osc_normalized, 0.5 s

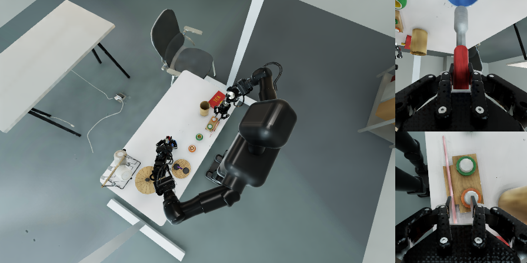R 267 -246 75, 8 46 -89, 99 -10 4, 36. L 454 129 261, 40 -72 -57, 87 49 0, 26. Camera 147 261 1297, 16 -25 -95, -85 -53 0

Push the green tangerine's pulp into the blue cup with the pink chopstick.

[-0.053, -0.201, -0.004, -0.117, 0.039, 0.131, 0.20, 0.015, 0.023, 0.008, -0.003, -0.005, 0.004, 0.87]
